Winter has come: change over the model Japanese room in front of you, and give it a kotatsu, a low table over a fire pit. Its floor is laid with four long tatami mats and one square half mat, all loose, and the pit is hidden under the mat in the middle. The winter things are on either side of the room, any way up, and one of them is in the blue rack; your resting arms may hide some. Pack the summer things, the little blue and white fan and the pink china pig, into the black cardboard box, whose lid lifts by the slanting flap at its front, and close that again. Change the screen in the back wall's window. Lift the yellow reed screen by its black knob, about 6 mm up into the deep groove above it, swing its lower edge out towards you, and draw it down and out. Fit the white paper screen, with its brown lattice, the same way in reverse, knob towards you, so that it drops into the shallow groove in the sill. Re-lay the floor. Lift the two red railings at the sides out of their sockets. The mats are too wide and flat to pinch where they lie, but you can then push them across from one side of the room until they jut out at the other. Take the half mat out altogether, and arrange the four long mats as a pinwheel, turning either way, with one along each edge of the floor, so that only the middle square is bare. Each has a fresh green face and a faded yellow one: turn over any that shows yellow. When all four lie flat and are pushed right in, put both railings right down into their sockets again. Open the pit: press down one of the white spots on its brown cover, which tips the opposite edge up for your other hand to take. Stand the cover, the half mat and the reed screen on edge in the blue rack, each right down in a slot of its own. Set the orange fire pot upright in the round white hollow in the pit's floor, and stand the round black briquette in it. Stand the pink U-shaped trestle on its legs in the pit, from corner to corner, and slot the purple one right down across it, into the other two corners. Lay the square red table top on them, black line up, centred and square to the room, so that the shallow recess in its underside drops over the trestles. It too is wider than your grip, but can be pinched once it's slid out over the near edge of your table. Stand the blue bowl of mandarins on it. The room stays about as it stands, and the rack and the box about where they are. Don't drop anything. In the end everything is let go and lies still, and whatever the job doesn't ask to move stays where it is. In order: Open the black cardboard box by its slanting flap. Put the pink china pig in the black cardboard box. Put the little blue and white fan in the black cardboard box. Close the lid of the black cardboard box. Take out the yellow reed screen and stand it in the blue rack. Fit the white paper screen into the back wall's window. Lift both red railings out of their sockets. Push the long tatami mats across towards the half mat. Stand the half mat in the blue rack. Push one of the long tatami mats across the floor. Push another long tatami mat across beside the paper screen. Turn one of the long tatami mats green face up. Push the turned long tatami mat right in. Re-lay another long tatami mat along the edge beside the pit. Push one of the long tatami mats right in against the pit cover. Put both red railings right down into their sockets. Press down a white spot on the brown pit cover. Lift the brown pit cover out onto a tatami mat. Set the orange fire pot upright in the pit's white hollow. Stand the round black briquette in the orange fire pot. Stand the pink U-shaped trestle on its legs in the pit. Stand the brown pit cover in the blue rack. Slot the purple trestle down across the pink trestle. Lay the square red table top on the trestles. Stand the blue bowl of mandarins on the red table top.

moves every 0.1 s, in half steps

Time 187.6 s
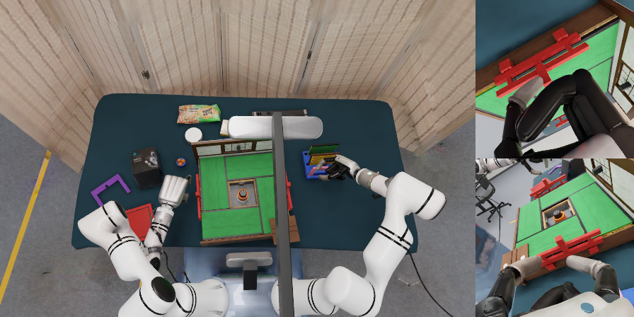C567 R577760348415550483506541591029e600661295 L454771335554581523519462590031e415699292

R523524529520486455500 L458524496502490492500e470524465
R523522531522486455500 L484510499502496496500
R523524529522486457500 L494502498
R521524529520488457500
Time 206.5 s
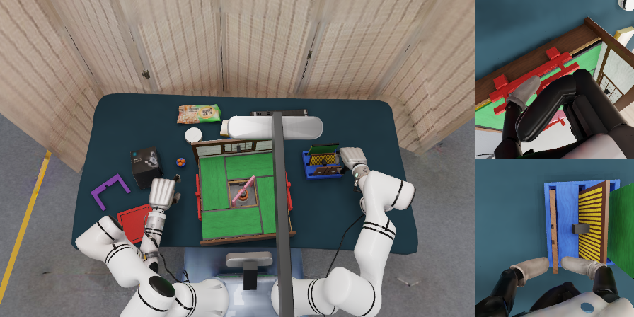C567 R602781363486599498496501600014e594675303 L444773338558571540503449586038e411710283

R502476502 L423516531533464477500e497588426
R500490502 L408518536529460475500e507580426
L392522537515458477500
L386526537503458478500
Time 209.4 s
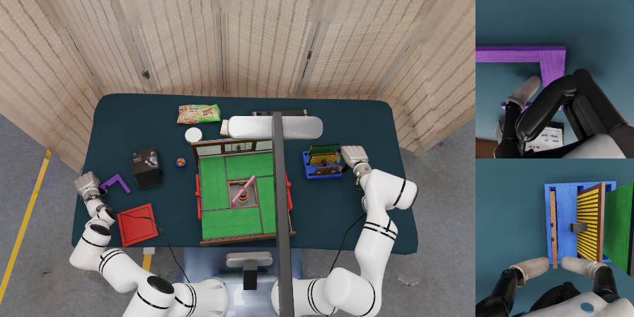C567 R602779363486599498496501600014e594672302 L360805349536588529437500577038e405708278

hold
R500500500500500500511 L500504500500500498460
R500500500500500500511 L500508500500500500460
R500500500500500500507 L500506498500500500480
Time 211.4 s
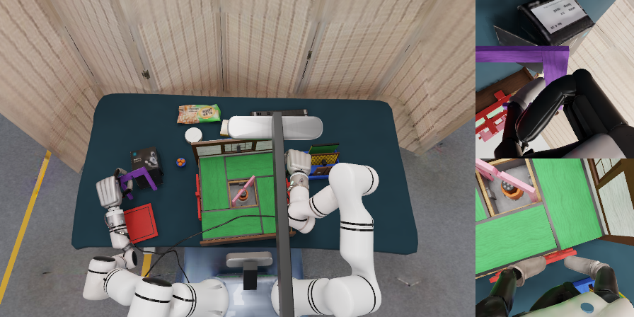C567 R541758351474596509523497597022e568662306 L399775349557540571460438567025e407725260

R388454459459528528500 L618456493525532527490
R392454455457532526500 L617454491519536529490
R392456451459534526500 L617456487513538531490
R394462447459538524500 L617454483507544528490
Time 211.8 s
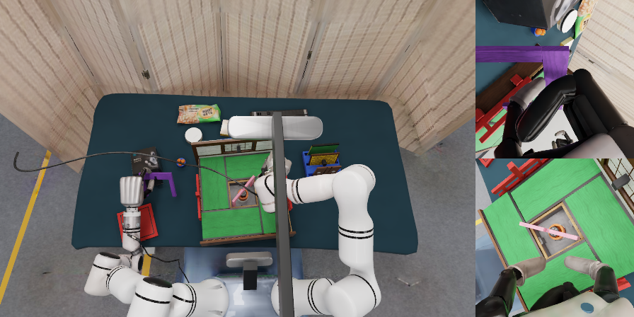C567 R520749342458590489542530586022e561652301 L424767346565547560493425566025e408724264

R400466446459540522500e456510502 L613452481503546526490
R399472435463542518500e442522503 L609452477503548524490
R401478430465544514500 L611452473501552520490
R407490430472542511500 L609454471501554516490e486436541
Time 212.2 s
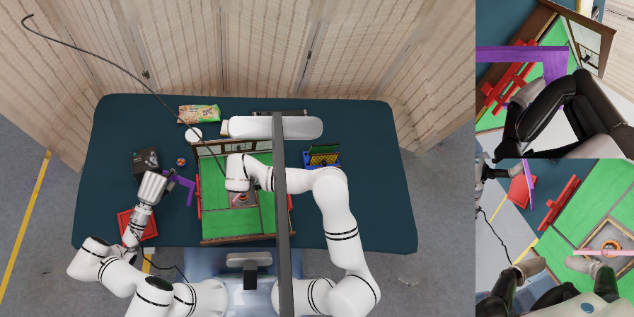C567 R499743331442580484559555559022e549655300 L447759341573558536528426562025e403712272

R419496434478540507500 L609454469503556512490e496442542
R444502450486526503500 L606456467508556508490
R465504468492514502500 L604458463510556504490
R487502487496508500500 L592464464514552501490
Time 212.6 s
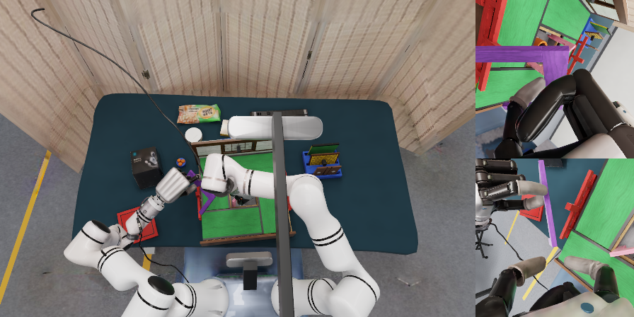C567 R489743322437577488566561543022e538658298 L468750334579560509552425542025e406704281

R494502494 L584468466516550497490
L561480475512536497490
L539486484510522496490
L518492491504510498490
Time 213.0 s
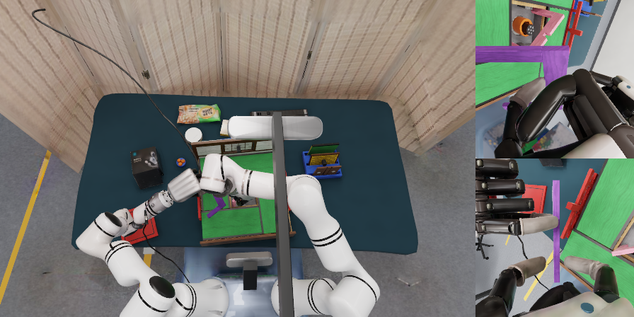C567 R489743322437577488567561542022e537659297 L479747330581559497557422524025e411706286

L508494494
L502496498
hold
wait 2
R498506498
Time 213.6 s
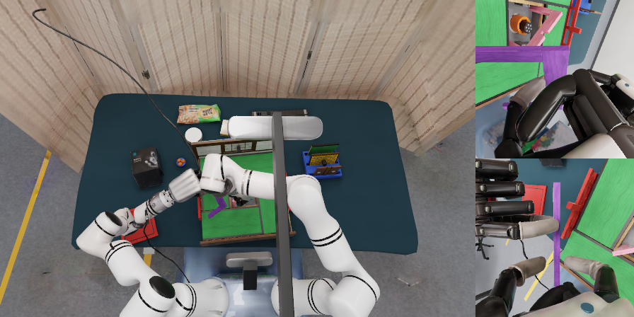C567 R489743322437577488567561542022e537659297 L479746330581558496558422524025e411706286

R494512498
R486524499500498502500
R482532501500498504500
R486526499
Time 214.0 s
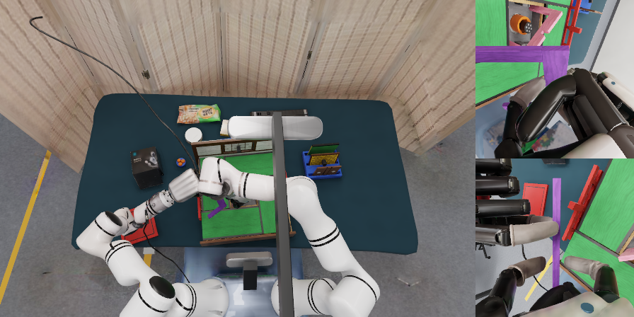C567 R485748321436576487565563542022e535661298 L479746330581558496558422524025e411706286

R492518500
R496508502
R498504502
R500500504
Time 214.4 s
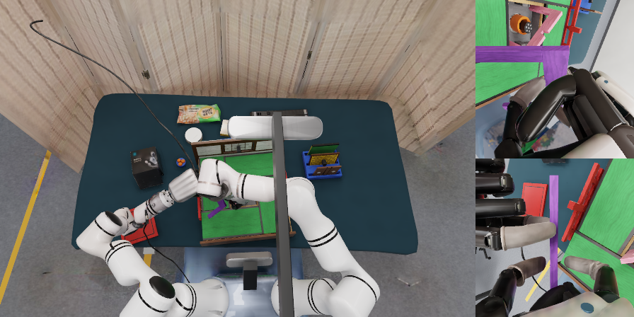C567 R485749321436576487565563542022e534663298 L479746330581558496558422524025e411706286

hold
hold
hold
R502500502500500500474
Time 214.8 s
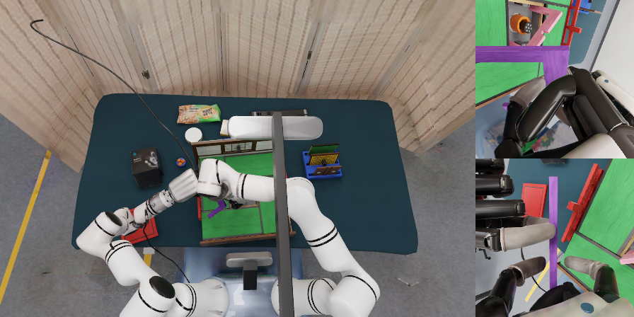C567 R485749321436576487565563542015e534663297 L479746330581558496558422524025e411706286

R500500500500500500474
R500500500
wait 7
L500500500500500500523
L500500500500500500523
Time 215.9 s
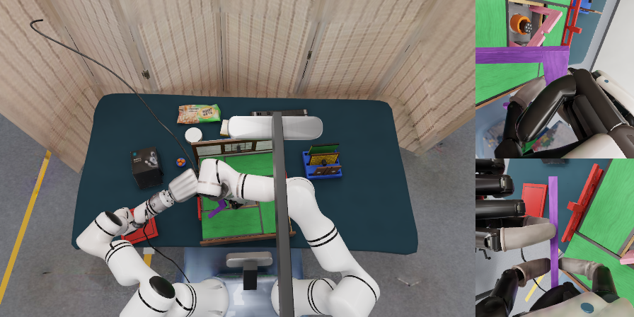C567 R485749321436576487565563542007e534663297 L479746330581558496558422524029e411706286

L500500500500500500512
L500500500500500500505
L498500498
hold
R508504504502496494498 L500500500
R516508509506494490498 L500502500
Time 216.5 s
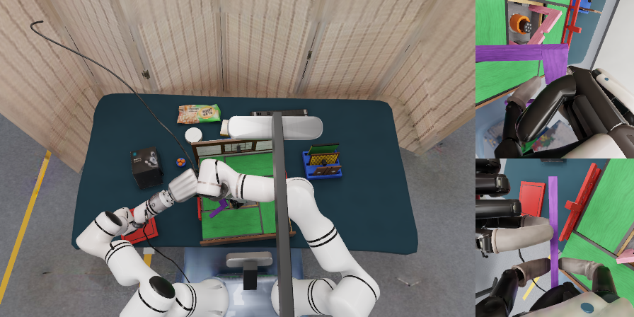C567 R486750322438577487566561544007e533663297 L479746330581558496558422523035e411705286

R533516517515488479498 L494496496
R549524522519482469498 L486490491
R559530525522478463498 L467478483500498500500
R563532527524476461498 L453470476498496500500
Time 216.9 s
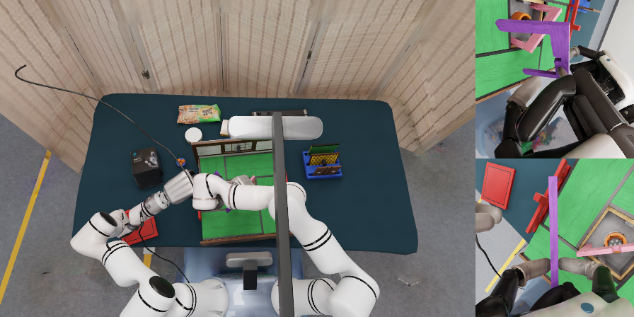C567 R496755327458591492571538560007e528665294 L475743327581558496557422524035e408702284

R563532529526476461498 L427486477488480499500e448468452
R565532529526476461498 L407504480482466499500e441476431
R561536527524476461498 L409512484480464499500
R555540526522478463498 L422510489482468499500
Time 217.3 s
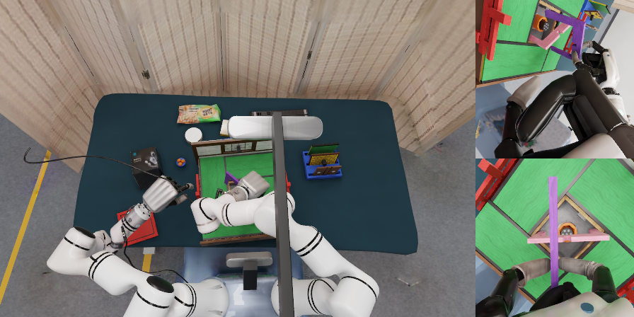C567 R509762333485599505566506575007e523671292 L458742323582557507549425544035e398697274

R531536513511488480498e486548497 L446510492488478499500
R510530502502496494498e498534506 L466508495492486500500
R502516500 L486502497496494500500
R500506500 L494502498
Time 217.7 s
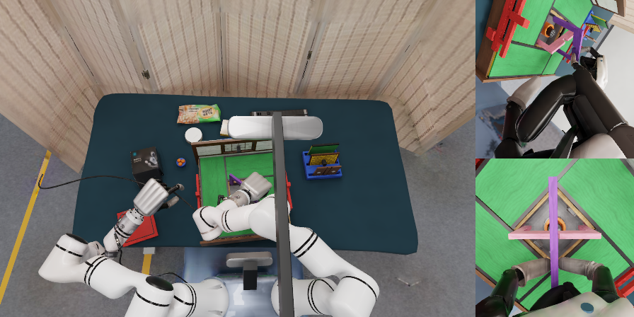C567 R512767334491599507563500578007e521677291 L452743323581557511545427551035e396695270

hold
hold
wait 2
R498510500502502500498
R498518500504504500498
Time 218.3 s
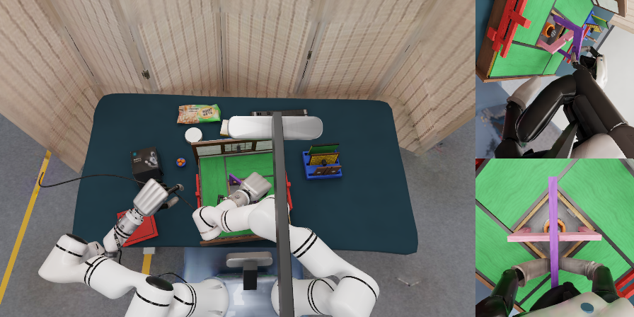C567 R512769334490599508564500577007e521679291 L452744322581558511545427552035e396695270

R500522500
R500518502
R500518502
R502518500
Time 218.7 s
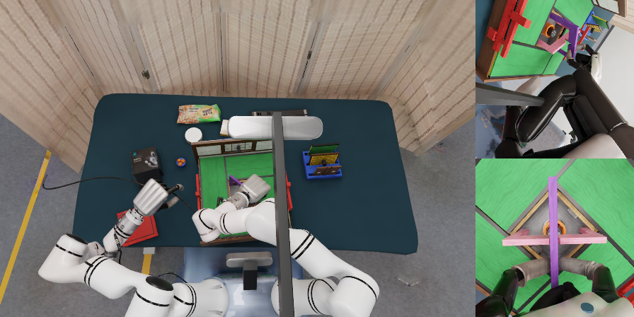C567 R512773334491599509564499577007e519682290 L452744322581558511545427552035e396695270

R502518500
R502516502
R502516502
R500516500
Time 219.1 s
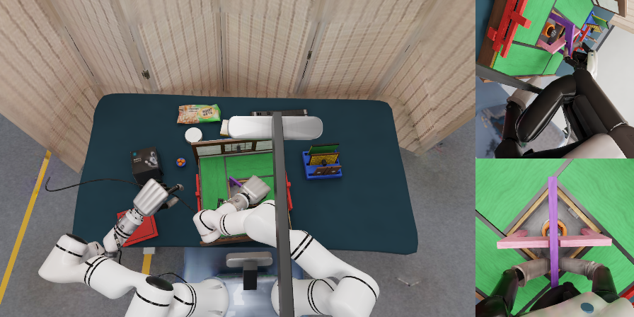C567 R512776334491599509564499577007e519685290 L452744322581558511545427552035e396695270

R500514500
R502514502
R502508502
hold
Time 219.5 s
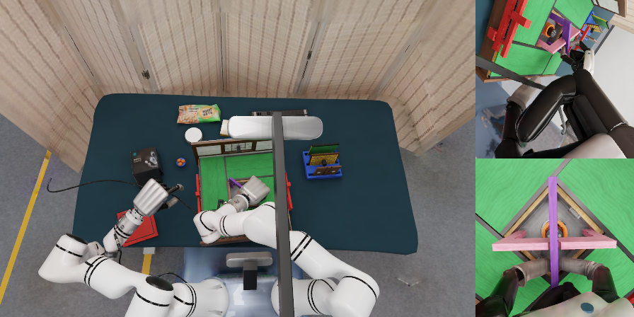C567 R512778334491599509564499577007e519687289 L452744322581558511545427552035e396695270

hold
hold
R500504502
R500508500
R500512500
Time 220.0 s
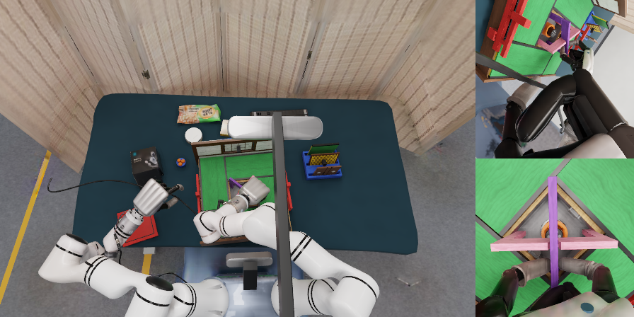C567 R512779334491599509564499577007e518688289 L452744322581558511545427552035e396695270

R500512500
R500506500
hold
hold
hold
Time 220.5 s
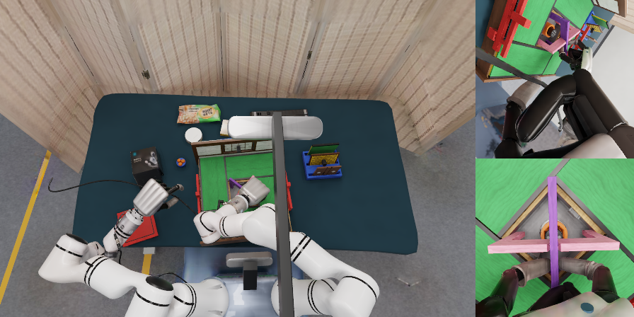C567 R512780334491599509564499576007e518689289 L452744322581558511545427552035e396695270

R500502500498500500520 L500500500500500500521
R500502500498500500520 L500500500500500500521
R500500498500500500509 L500500500500500500511
L500500500500500500505
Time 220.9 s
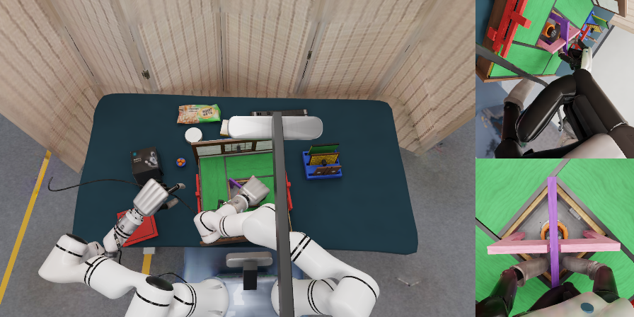C567 R512781334491599509564499576015e518689289 L452744322581558511545427552051e396695270

R502488498 L492508502496496500500
R500478500 L484516501492492500500
R504450504498498504500 L464536500480482501500
R510428506496494510500 L448552502470476503500
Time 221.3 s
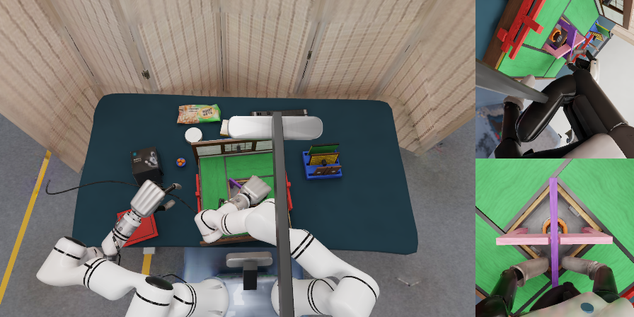C567 R513774334489599507563501578015e523681292 L447749323580559512540433563052e395695268

R537416518495482522500 L432564503464470502500
R559416523493472532500 L424570503462468502500
R587440528505470528500 L422574501460468504500
R599466530521468525500 L424572503460466504500
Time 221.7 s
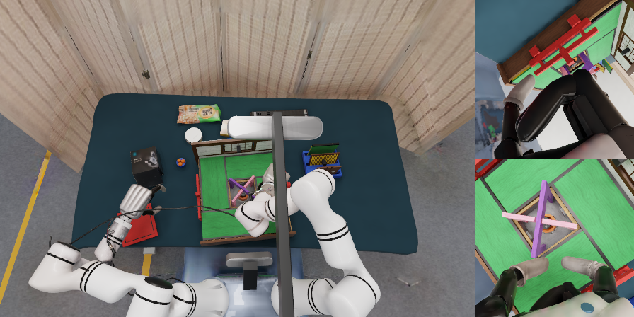C567 R526760339468595506546510588015e546661302 L432764323576564513524455586052e393692265

R595502526527466513500e595518534 L424570503460466502500
R585516536536466506500e568576541 L424572501458468502500
R581524534534462507500 L424572503460468504500
R587524534528460511500 L426570503460468504500
